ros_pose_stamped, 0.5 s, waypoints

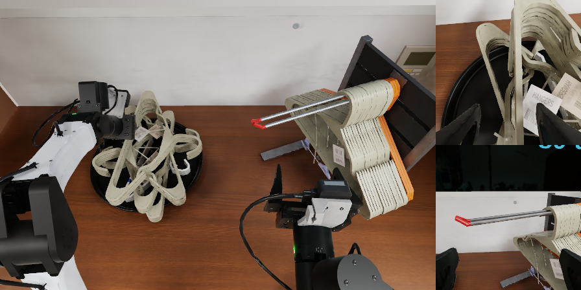R 244 -152 364, 99 -6 14, -6 -100 0, 95. L 529 279 157, 65 -3 -76, -6 -100 -2, 52. Camera -7 -7 779, 60 2 -80, 1 -100 -1
right_pose: {position: {x: 0.2436, y: -0.1519, z: 0.3643}, orientation: {x: 0.657, y: -0.022, z: 0.753, w: 0.023}}
right_gripper: {position: 0.0946}
left_pose: {position: {x: 0.5287, y: 0.2790, z: 0.1566}, orientation: {x: 0.938, y: -0.031, z: 0.346, w: 0.004}}
left_gripper: {position: 0.0525}

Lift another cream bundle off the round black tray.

right_pose: {position: {x: 0.2437, y: -0.1513, z: 0.3646}, orientation: {x: 0.657, y: -0.020, z: 0.753, w: 0.026}}
left_pose: {position: {x: 0.5340, y: 0.2729, z: 0.1425}, orientation: {x: 0.939, y: -0.034, z: 0.342, w: 0.006}}
left_gripper: {position: 0.0350}
